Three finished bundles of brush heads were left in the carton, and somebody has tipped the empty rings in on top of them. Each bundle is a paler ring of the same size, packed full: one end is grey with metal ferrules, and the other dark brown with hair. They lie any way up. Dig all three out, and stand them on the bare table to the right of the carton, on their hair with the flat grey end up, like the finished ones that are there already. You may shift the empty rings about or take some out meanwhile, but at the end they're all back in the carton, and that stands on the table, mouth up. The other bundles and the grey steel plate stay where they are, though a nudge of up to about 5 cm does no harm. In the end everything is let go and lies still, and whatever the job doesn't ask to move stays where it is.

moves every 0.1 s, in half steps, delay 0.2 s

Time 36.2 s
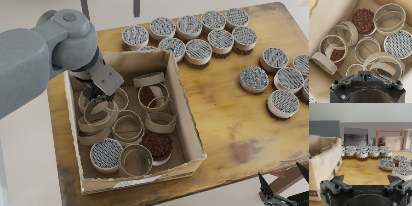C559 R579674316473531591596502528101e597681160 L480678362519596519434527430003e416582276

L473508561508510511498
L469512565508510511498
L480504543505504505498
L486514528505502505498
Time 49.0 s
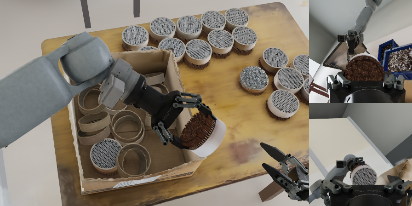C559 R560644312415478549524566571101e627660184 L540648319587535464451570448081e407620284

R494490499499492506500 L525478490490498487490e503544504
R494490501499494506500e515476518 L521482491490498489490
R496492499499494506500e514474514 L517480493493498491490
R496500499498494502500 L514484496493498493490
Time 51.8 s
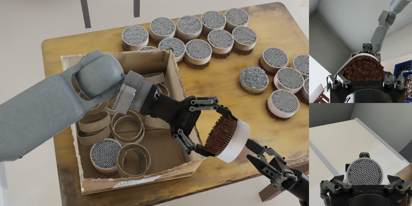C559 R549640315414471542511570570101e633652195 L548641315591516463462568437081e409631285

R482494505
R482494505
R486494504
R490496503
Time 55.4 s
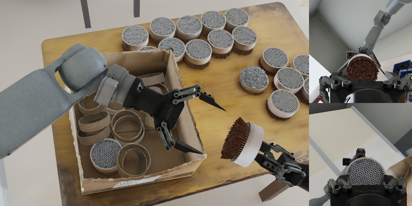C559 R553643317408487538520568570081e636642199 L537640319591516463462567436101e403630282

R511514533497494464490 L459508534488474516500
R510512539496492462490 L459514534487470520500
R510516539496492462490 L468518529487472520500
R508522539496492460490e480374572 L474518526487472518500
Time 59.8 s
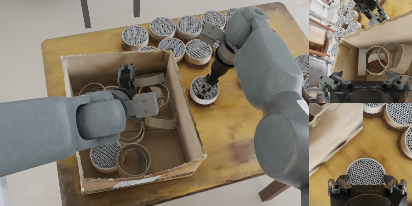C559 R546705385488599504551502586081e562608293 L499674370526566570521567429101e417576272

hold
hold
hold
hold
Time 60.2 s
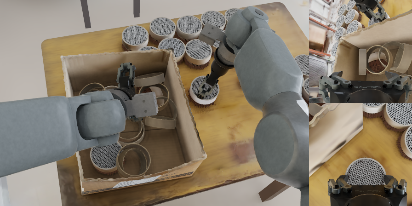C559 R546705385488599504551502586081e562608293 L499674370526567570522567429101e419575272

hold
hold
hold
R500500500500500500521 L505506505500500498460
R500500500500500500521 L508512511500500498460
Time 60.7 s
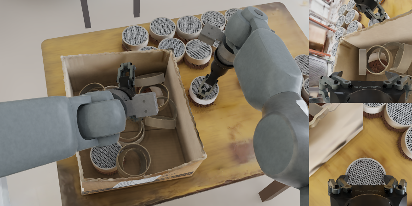C559 R546705385488599504551502586081e562608293 L499674370526567570522567429101e420575272

R500494500500500500518 L512526525500500500460
R502488500500500500506 L516532536500500500472e538514525
R502472500 L514534536500500500484e538516525
R504458497 L509530535500500500493
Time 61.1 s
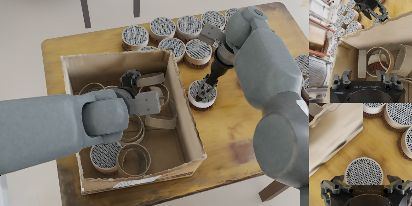C559 R545704385488599504551502586101e562607293 L502679374526566570522566429052e422577275

R506454499 L504524526
R506460499 L503514518
R506468499 L504510512
R506474499 L503510508
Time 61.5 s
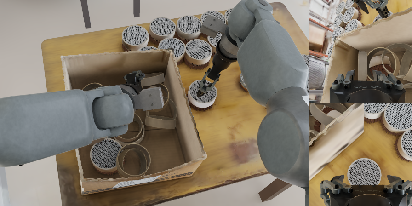C559 R545696384488599504551503586101e562603292 L503683380526566570523566429045e427580279

R506480499 L501508506
R504488499 L501504504
R504488499 L502504502
R504486499 L502506502e493512505
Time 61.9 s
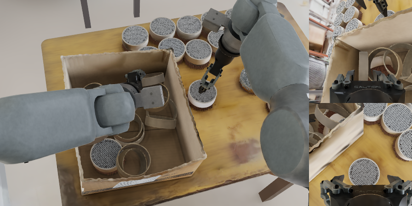C559 R546692384488599504551503586101e562601292 L503685381526566570523566429045e428582280

R502482500 L502506502e493514507
R502484500 L501504504
R502488502 L501500504
R504494501
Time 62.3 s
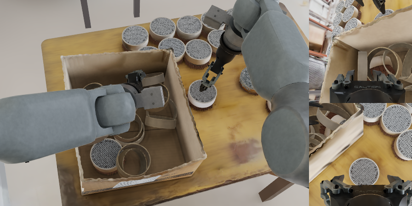C559 R546690384488599504551503586101e562600291 L503686381526566570522566429045e427583281

R504498499
hold
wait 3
L500500500500500500460
L500500500500500500460
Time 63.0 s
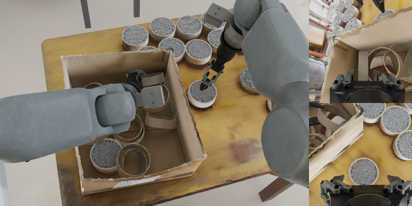C559 R546689384488599504551502586101e562600291 L504686382526566570522566429045e427583281

L500500500500500500467
L500502500500500500479
L500500500500500500479
L500500500500500500479
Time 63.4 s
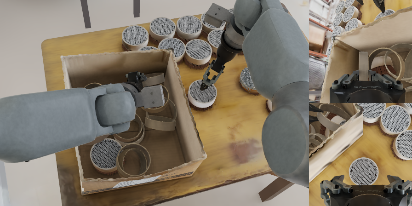C559 R546689384488599504551502586101e562600291 L504686382526566570522566429023e427583281

hold
hold
L500494498
L499490496500500502490
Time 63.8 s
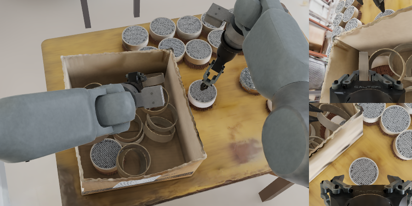C559 R546689384488599504551502586101e562600291 L504686382526566570522566429023e427583281

L496472488500498502490
L495460482498496498490
L498444474504506501490
L497442466509516509490
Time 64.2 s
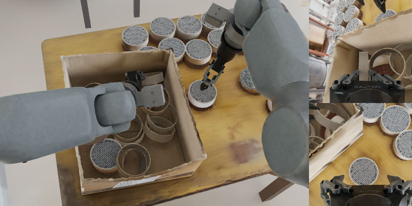C559 R546689384488599504551502586101e562600291 L503681380525567570523566429023e426579278

L502456457512526512490
L503472455514530512490
L503486449510530513490
L506490447508532513490e485470468
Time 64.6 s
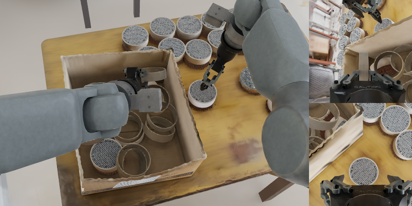C559 R546689384488599504551502586101e562600291 L503670373532562572506574433023e422572271

L510494446508532511490
L508502444506532511490
L510508444504534512490
L510510446504532512490
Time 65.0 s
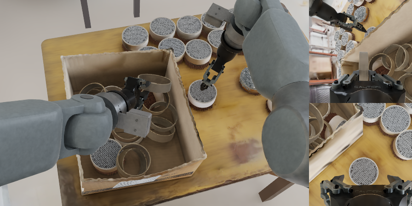C559 R546689384488599504551502586101e562600291 L506667362544561566484578439023e419567265

L512516446502532512490
L514520445500534512490
L513526450500532512490
L515532451500532512490
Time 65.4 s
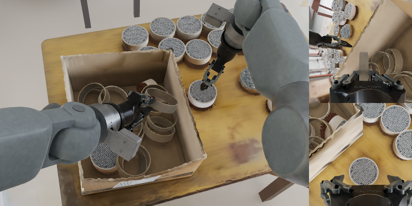C559 R546689384488599504551502586101e562600291 L510670351554563555463577448023e418564262

L519542451498532514490
L517548453496532515490
L517556463494528513490
L513556476496520513490e511524531
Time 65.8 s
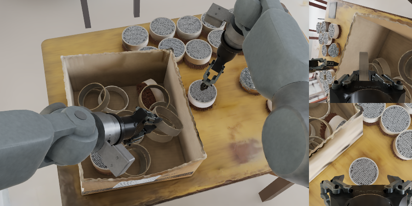C559 R546689384488599504551502586101e562600291 L514678340560569540444572459023e420565263

L510546482497514509490e502526528
L511534494498506502490
L507532503
L507528505
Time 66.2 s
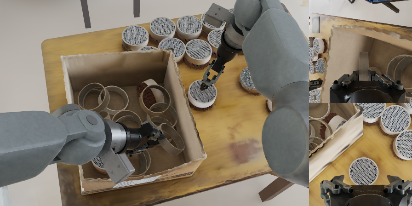C559 R546689384488599504551502586101e562600291 L516688336559574532436567463023e422568268

L505522505e489526518
L501512504e481524511
L500514500
L500518500
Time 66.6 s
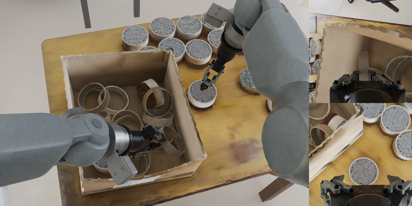C559 R546689384488599504551502586101e562600291 L517691337560574532436568464023e422572271

L500522500
L500526500e494522515
L497524496e490522512
L500500500500500500490
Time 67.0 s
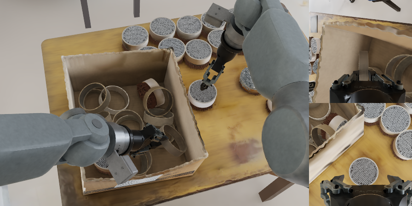C559 R546689384488599504551502586101e562600291 L518692338560573533437569465023e420574272

L500500500
L497492496
L499494496
L500496498
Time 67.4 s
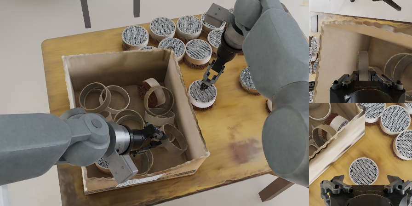C559 R546689384488599504551502586101e562600291 L518692338560573533437569465023e419575273

Le508494499
Le508494499
hold
hold
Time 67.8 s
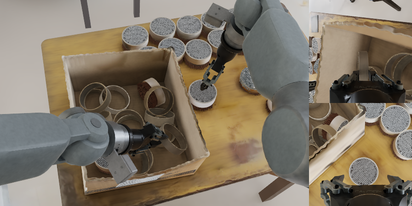C559 R546689384488599504551502586101e562600291 L518691338560573533436569465023e419575272

hold
L499500494500504502490
L499500490500510502490
L497500482498520502490
L495502481497524505490
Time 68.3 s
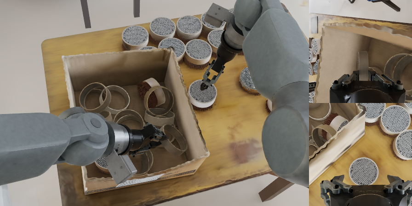C559 R546689384488599504551502586101e562600291 L518691336561573531435568467023e419574272

L495500495501514504490
L499502496500512502490e492510503
L504504487498518502490e493512507
L502504490500516502490
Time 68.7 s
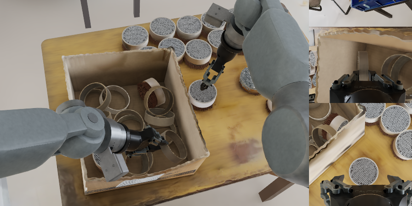C559 R546689384488599504551502586101e562600291 L518692332563575521429566475023e419575272

L504500497502510502490
L506504497500508500490
L507506495500510500490
L506506497500508502490
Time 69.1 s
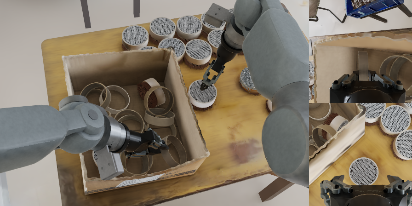C559 R546689384488599504551502586101e562600291 L518693330564575515427566481023e418576273

L504504499
L504504499500504500490e491514505
L502504500e489514506
hold
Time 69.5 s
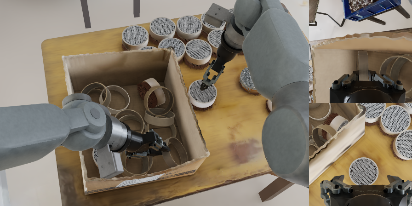C559 R546689384488599504551502586101e562600291 L519694330564576512426565485023e419577274

hold
hold
L502498498500500500519
L502498500500500500519
L502500500500500500515
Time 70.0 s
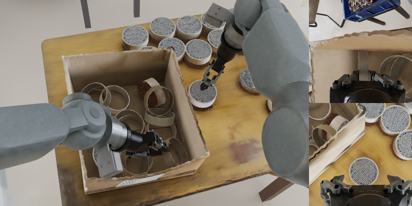C559 R546689384488599504551502586101e562600291 L519694330564576512426565485024e418579274

L500500500500500500505
hold
hold
hold
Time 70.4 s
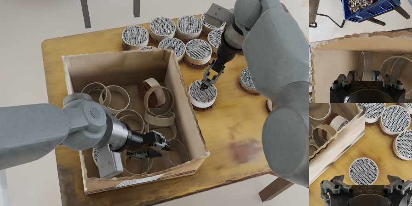C559 R546689384488599504551502586101e562600291 L519694329564576512426565485040e418579274

L496494501
L490490499
L479476497
L471468492500502502500
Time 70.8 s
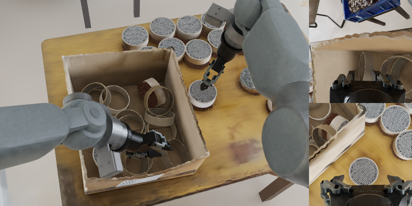C559 R546689384488599504551502586101e562600291 L519693330564576512426566485040e417577273

L469456498498492498500
L470454504495480493500
L477466509494470489500
L484480513492466489500
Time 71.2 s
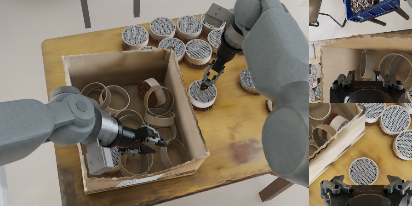C559 R546689384488599504551502586101e562600291 L513684330565574515429567479040e412574268

L490488512490468489500
L492488517492466489500
L493490519492466489500
L499488518492468489500
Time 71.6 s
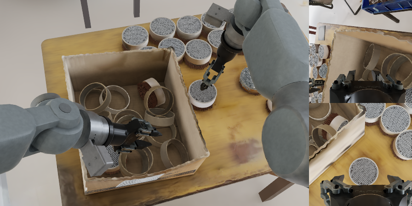C559 R546689384488599504551502586101e562600291 L511680335566570528442570458040e407573264

L499488522494466489500e501494496
L499488522494466489500
L497494521493466491500
L499494522493466491500
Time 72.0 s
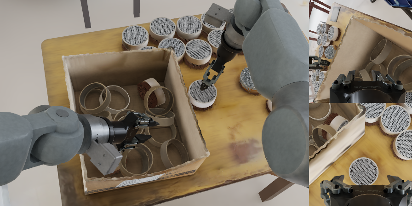C559 R546689384488599504551502586101e562600291 L510678340562567541461572442040e406573263

L501494522493466491500
L501496522493466491500
L504496524495466493500
L502498526495466493500
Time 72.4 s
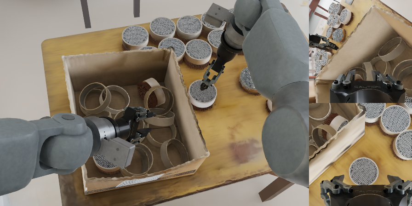C559 R546689384488599504551502586101e562600291 L509676346554565553483570431040e407574265

L504498526495466493500
L500498528495464493500e535496517
L502496530495466493500e545490518
L501498532495466495500
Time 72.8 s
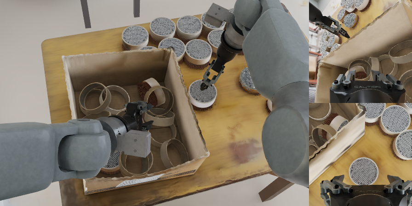C559 R546689384488599504551502586101e562600291 L508677352542565563507567426040e412575269

L499498535493464495500
L503500532493466495500e555492518
L501500536495466495500e563486515
L498504539495464495500
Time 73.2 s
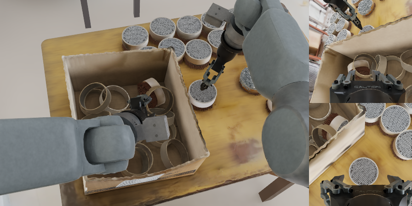C559 R546689384488599504551502586101e562600291 L508677358527568568529562427040e420575273

L497510537495470495500
L505508532495480497500
L500508526495484497500e536500509
L501504522497486496500e533496505
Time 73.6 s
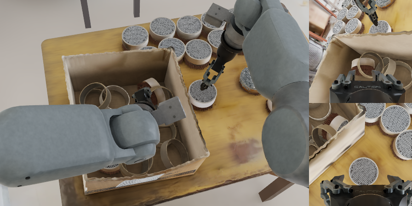C559 R546689384488599504551502586101e562600291 L507679364515570570546558432040e430575276

L496502515500492500500
L496506513
L496512511
L498514510
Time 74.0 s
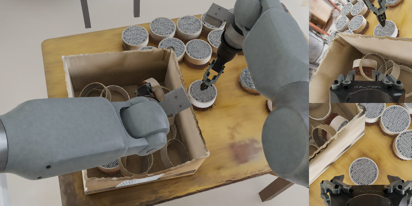C559 R546689384488599504551502586101e562600291 L508680367512571570551556435040e434576278

L499512510
L499508508
L499504506
hold
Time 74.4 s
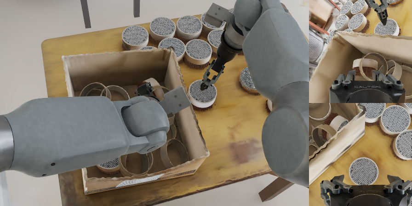C559 R546689384488599504551502586101e562600291 L508682369512571570551556435040e435577279

hold
hold
hold
L501504506498500502485
L502508512495500505485
